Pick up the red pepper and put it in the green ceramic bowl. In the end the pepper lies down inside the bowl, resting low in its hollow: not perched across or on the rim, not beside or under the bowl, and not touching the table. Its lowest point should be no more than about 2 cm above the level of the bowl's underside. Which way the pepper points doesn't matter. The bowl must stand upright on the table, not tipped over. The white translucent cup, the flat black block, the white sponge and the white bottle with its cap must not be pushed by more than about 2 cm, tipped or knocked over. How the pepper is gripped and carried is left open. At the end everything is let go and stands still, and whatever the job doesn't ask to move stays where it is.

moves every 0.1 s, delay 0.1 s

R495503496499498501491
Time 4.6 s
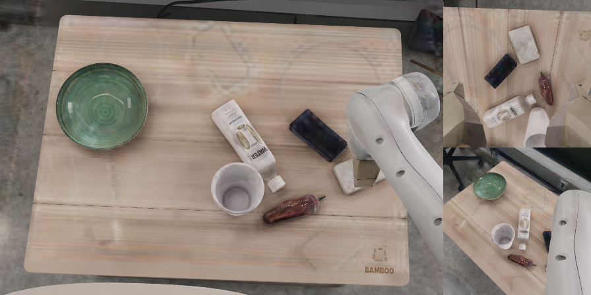C574 R565784334502599511500511401159e573682240

R491506491498496502491
R480515480497495502472
R472523472497494503477
R466533466496493503462
R465540464496492503473
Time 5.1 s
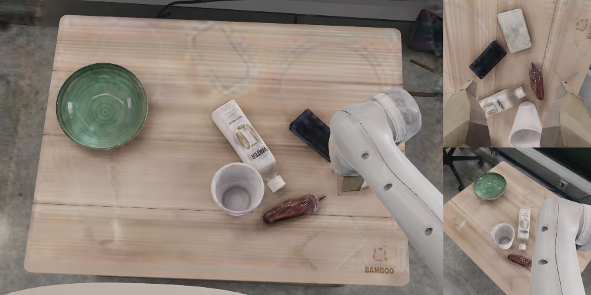C574 R556791326497600508508508401123e573683239

R468546468496492504465
R473548472496492504478
R482545480495493504482
R487541487496493503492
R493530495497494503500
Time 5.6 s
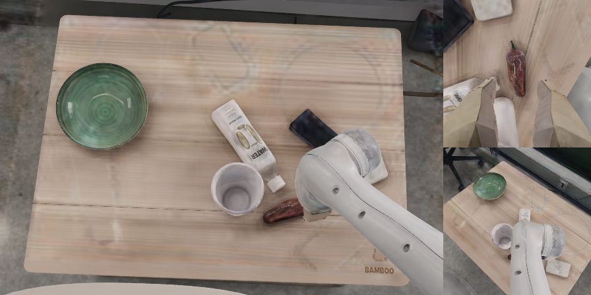C574 R543812314490600500521502402078e577690241

R496521497497495502500
R499510500498498501500
R499504500
hold
hold
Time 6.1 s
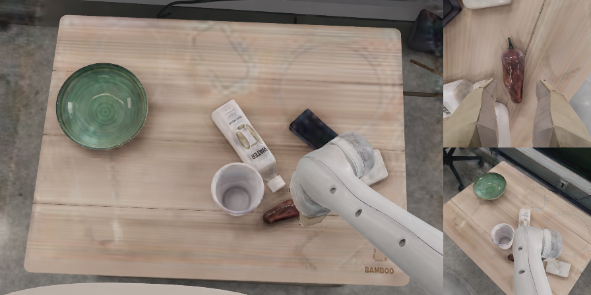C574 R541820313488599497527500404076e579696246

hold
R500504501
R500507502
R500514502
R499519501
R499520500
R499518499
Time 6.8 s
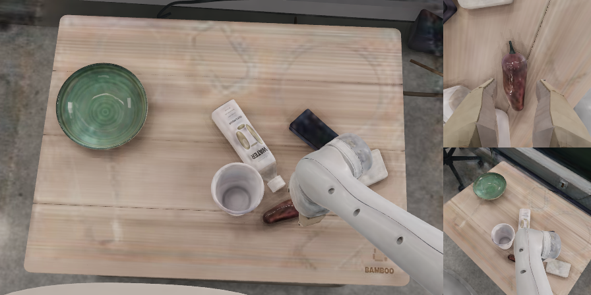C574 R541825314488599497527500404076e580699249

R499514499500500500491
R499512498500499500491
R499509499500499500493
R499506499
R500503499500500500460
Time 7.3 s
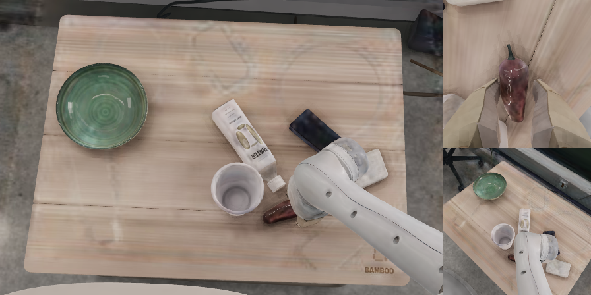C574 R541831314488599497527500404066e581702251

R500501499500500500460
R500501500500500500460
R500501500500500500462
R500501499500500500463
R500500500500500500463
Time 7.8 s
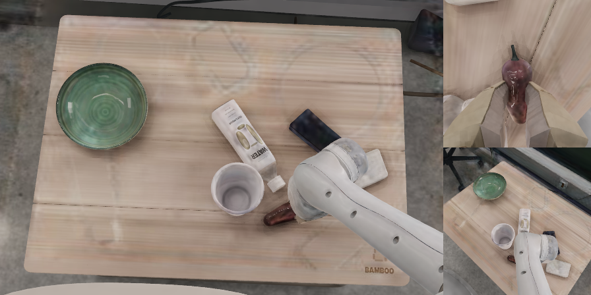C574 R541831314488599497527500404037e581702251

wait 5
R501492499
R502483499
R506464499
R509451499
R510439502
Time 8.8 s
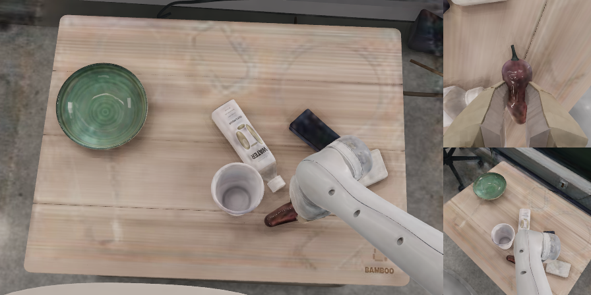C574 R542823312487599495528499404037e579698247

R509433502
R499431507
R490433510
R471444518
R458455524
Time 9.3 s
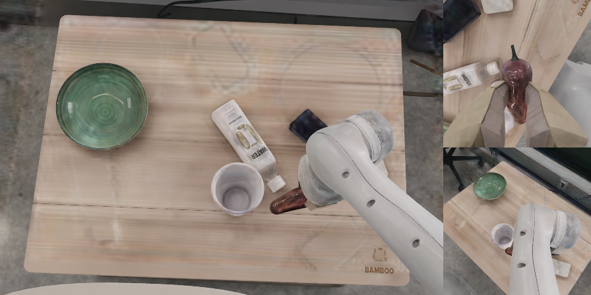C574 R541792314488599496526499404037e573683238

R445470529
R441480530
R438489530
R438495530
R437501530
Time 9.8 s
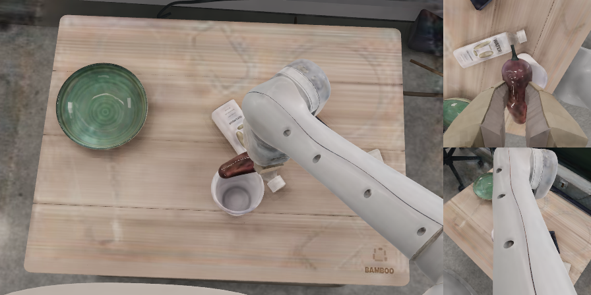C574 R515781329488599497526500403037e564681254

R437504529
R438507529
R438509528
R439513528
R439515528
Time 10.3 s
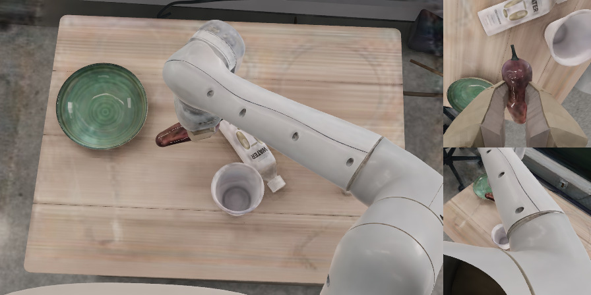C574 R486784345488599497526500404037e551688280

R439518527
R440520526
R442524526
R443527525
R449533521
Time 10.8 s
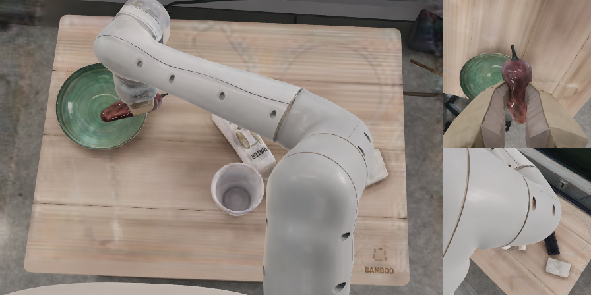C574 R458794361488599497527501404037e532699302

R455536519
R469536513e469520520
R480535507e478517514
R492525504
R497518502
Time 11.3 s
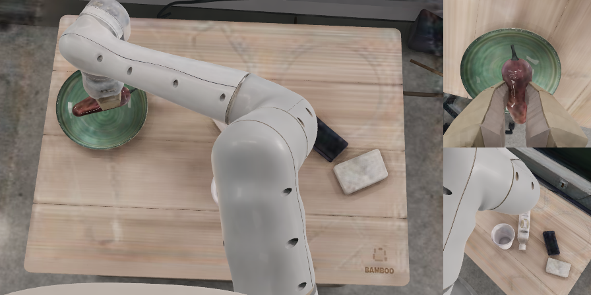C574 R442810368488599497528500404037e516710314

R499508501
R499502501
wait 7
R500504500
R500508500
R500518499
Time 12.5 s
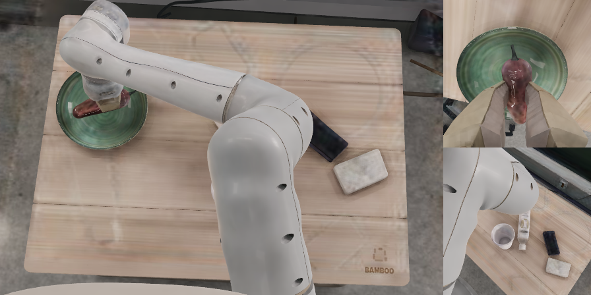C574 R441814369488599497527500404037e515713315

R501524499
R501525498
R501523498
R500519498
R500516498
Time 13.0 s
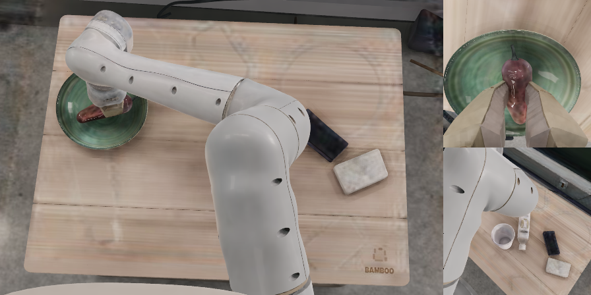C574 R441824369488599497527500404037e515717317

R500511498
R501508498
R501504499
R501503499
hold
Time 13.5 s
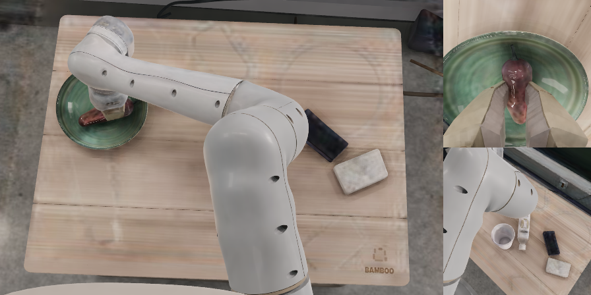C574 R441828369488599497527500404037e514720318

hold
hold
R500500500500500500524
R500499500500500500524
R500494500500500500522
R500490500500500500505
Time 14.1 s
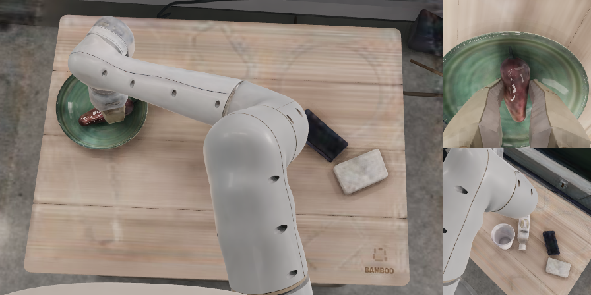C574 R441828369488599497527500404058e514719318

R500481500500500500514
R499474500500500500514
R500464501501500501523
R501458501501500501516
R505448500500500500509
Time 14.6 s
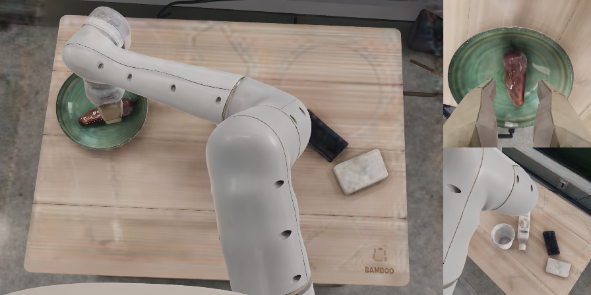C574 R441817368488599497527500404084e515714316

R508442500
R518444499
R528451496
R529468496
R523482497
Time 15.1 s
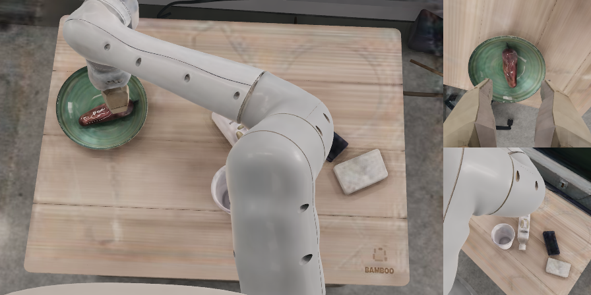C574 R449794366488599496527500404089e521702309

R512493497
R505496499e502493496
R500498499e499494498
R500498501
R499498500
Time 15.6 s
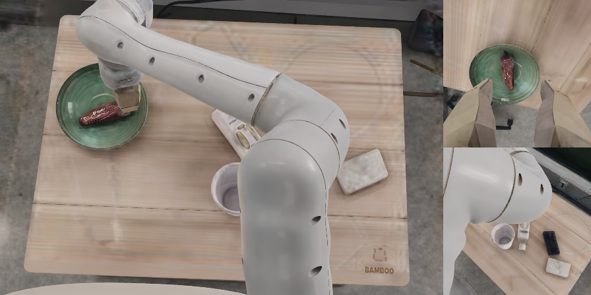C574 R453791365488599496527500404089e525698305

R499498500
R499498500
hold
hold
hold
hold
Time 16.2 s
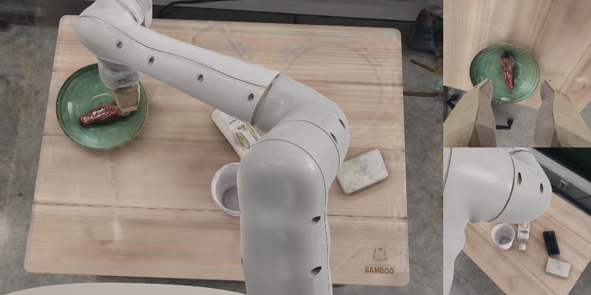C574 R453790365488599496527500404089e525698305

hold
hold
hold
hold
hold
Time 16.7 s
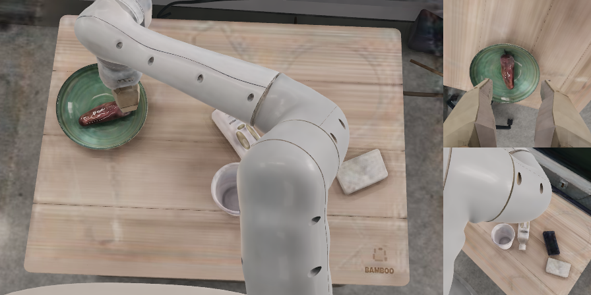C574 R453790365488599496527500404089e525698305

hold
hold
hold
hold
hold
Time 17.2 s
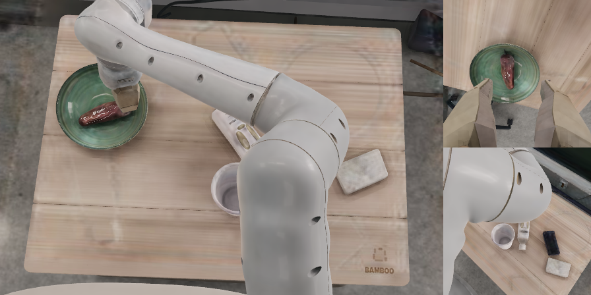C574 R453790365488599496527500404089e525698305

done
